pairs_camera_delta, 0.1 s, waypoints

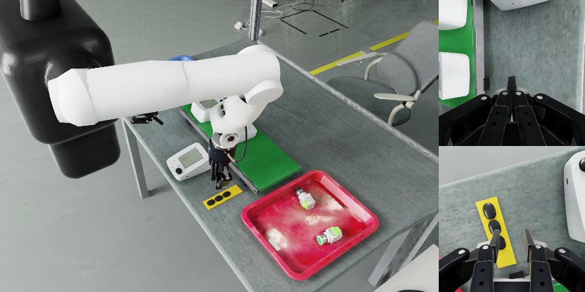R -8 106 1076, -12 72 68, -31 -68 67, 34. L -204 -84 1242, 64 56 53, -69 72 7, 0. Camera 870, 0 -72 -69

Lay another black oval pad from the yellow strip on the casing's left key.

R: position x=+20 y=+4 z=-6 rotation rx=-1.5 ry=-8.2 rz=-7.3 grip=+1 | L: position x=+0 y=+0 z=+0
